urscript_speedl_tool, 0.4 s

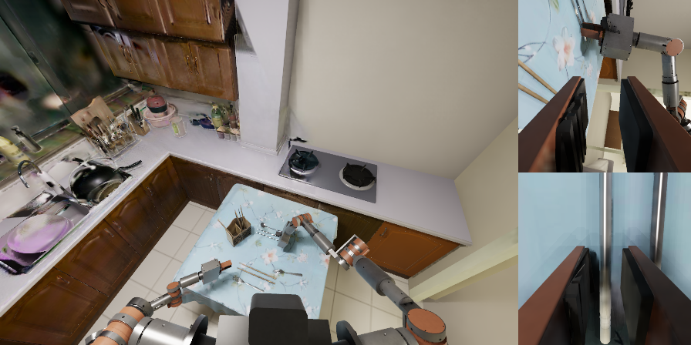R 138 1302 637, -22 97 9, 38 0 92, 16. L -166 1166 436, 87 21 45, 19 -98 10, 17. Camera 1318, 0 72 69, 100 0 0

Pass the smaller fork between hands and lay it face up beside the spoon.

speedl(in_tool([0.016, -0.023, -0.090, -0.01, -0.01, -0.02]), a=5) # right
rq_move(204) # right
speedl(in_tool([0.000, 0.000, 0.000, 0.00, 0.00, 0.00]), a=5) # left
rq_move(198) # left
